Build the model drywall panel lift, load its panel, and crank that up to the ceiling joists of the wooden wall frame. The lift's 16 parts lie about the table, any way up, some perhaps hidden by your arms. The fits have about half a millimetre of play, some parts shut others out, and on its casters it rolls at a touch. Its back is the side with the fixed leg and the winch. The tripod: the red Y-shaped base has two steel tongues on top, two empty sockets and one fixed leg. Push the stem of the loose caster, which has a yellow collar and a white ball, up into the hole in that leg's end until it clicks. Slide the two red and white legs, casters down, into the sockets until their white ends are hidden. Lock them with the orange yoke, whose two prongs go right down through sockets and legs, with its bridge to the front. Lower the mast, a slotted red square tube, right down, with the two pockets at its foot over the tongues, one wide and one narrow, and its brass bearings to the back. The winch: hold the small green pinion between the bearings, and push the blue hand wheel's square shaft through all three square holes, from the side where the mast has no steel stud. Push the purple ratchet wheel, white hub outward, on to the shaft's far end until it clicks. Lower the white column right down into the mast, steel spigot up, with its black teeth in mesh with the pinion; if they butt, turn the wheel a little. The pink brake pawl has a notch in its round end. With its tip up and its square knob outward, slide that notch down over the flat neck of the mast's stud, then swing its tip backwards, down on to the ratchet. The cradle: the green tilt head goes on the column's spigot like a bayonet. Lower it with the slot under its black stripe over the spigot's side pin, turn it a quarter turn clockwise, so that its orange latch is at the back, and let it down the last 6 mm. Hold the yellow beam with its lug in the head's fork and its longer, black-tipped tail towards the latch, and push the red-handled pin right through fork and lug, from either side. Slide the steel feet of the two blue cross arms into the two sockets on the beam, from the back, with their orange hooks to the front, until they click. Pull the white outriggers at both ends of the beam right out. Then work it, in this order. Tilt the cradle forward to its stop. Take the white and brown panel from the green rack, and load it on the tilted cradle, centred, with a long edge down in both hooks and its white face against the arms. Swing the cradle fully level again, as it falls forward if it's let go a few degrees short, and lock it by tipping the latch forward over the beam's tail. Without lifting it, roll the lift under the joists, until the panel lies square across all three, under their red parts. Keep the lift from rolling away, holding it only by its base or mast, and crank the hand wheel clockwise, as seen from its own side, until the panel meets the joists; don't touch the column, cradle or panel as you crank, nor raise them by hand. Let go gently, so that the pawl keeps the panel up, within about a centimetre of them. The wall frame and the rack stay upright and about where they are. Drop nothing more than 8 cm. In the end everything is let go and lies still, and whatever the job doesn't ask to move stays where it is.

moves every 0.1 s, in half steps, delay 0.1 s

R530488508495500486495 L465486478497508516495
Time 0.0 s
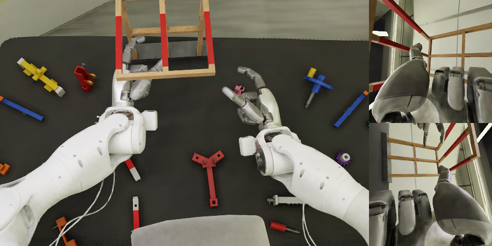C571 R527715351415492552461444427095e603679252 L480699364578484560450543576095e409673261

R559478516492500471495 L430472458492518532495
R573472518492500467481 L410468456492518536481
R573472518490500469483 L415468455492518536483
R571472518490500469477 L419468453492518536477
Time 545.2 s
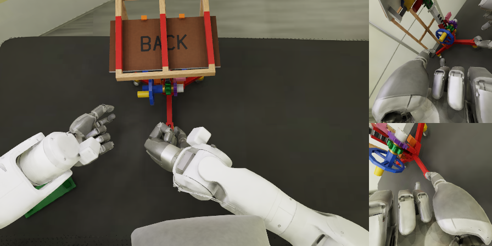C571 R487730326502551586600499498027e577699250 L453713332572515568496598483025e385650238

hold
hold
hold
hold
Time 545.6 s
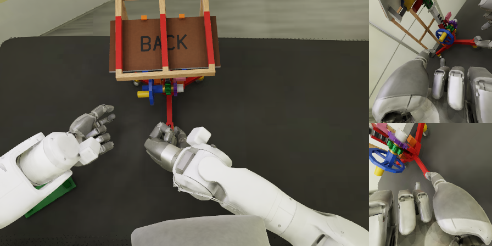C571 R487730326502551586600499498027e577699250 L453713332572515568496598483025e385650238

hold
hold
hold
hold
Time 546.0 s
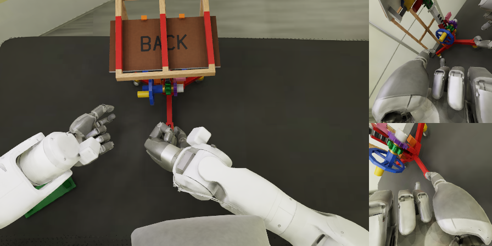C571 R487730326502551586600499498027e577699250 L453713332572515568496598483025e385650238

hold
hold
hold
hold
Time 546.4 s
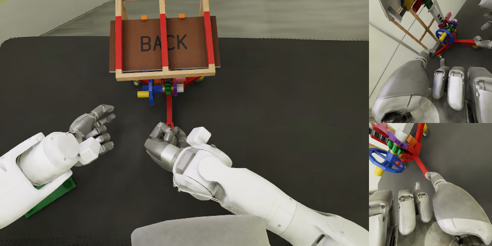C571 R487730326502551586600499498027e577699250 L453713332572515568496598483025e385650238

done
